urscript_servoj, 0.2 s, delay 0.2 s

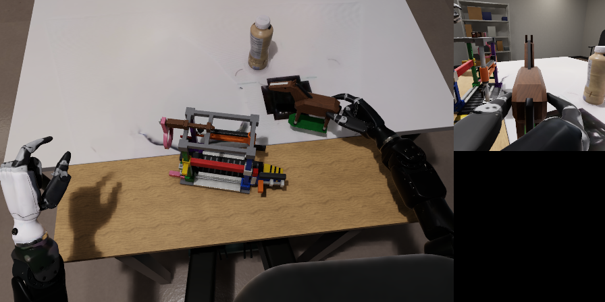R joints -38 -38 25 33 45 2 15, 585 -232 141, 31 95 1, 95 -31 -1, 38, tips -1 88 172, -2 144 179, -14 100 120, -32 100 120, -50 102 118. L joints -7 34 17 -23 15 1 7, 420 344 322, 80 -60 1, 36 50 79, 32, tips -1 97 165, -5 146 174, 7 102 116, 26 106 115, 44 111 111. Camera 117 64 872, 44 -3 -90, -8 -100 0
servoj([-0.6630, -0.6599, 0.4385, 0.5805, 0.7877, 0.0321, 0.2634]) # right
rq_move(158) # right
set_thumb([-0.001, 0.088, 0.172]) # right
set_index([-0.002, 0.144, 0.179]) # right
set_middle([-0.014, 0.100, 0.120]) # right
set_ring([-0.032, 0.100, 0.120]) # right
set_little([-0.050, 0.102, 0.118]) # right
servoj([-0.1268, 0.5948, 0.2942, -0.3931, 0.2557, 0.0251, 0.1200]) # left
rq_move(169) # left
set_thumb([-0.001, 0.097, 0.165]) # left
set_index([-0.005, 0.146, 0.174]) # left
set_middle([0.007, 0.102, 0.116]) # left
set_ring([0.026, 0.106, 0.115]) # left
set_little([0.044, 0.111, 0.111]) # left

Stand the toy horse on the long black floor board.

servoj([-0.5118, -0.7651, 0.3992, 0.2500, 0.8458, 0.1437, 0.1610]) # right
rq_move(255) # right
set_index([-0.002, 0.143, 0.179]) # right
set_ring([-0.032, 0.100, 0.119]) # right
rq_move(153) # left
